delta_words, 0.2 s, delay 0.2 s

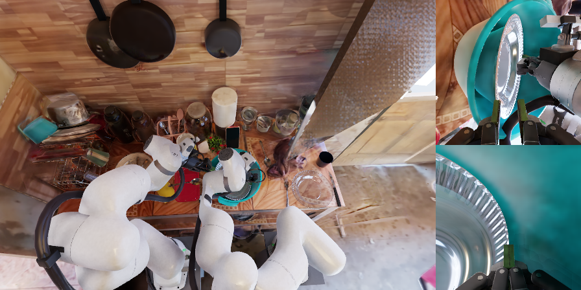R 145 1151 421, 39 92 -3, 92 -39 -7, 0. L -61 1010 435, 68 73 -3, 73 -68 -4, 25. Camera 1210, -2 87 49, 100 2 0

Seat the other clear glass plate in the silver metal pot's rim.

R right 0 tipaway 0 L right 4 down 17 near 1 tipleft 5 open 1
